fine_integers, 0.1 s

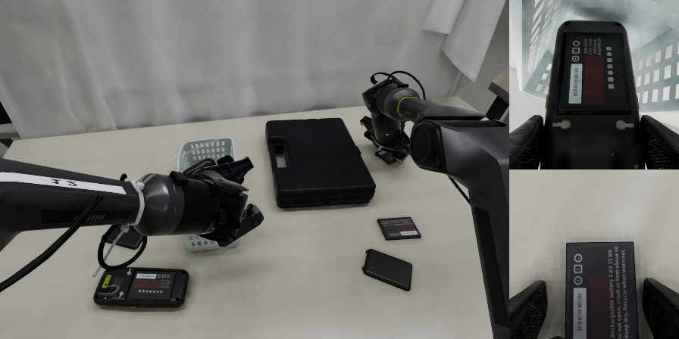R 555 -444 16, 23 -45 -86, -89 -45 -1, 67. L 383 20 117, 79 16 -58, -38 88 -27, 69. Camera -13 -37 516, 72 -6 -69, -9 -100 0
55544,-44355,1624,23799,-14718,6485,6694,38333,2038,11722,-5903,21155,-792,6906

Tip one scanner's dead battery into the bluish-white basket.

55543,-44354,1625,23800,-14717,6484,6634,37975,2419,11920,-4914,20213,-632,5750
